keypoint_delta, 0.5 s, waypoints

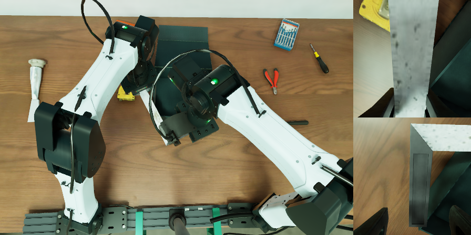R 58 612 179, -9 100 -4, -46 -1 89, 54. L -84 659 311, 0 100 -2, 89 1 46, 25. Camera 785, 3 95 32, 100 -4 0

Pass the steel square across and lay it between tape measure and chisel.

R572476502473500502523499517 L430503529493500492507501513
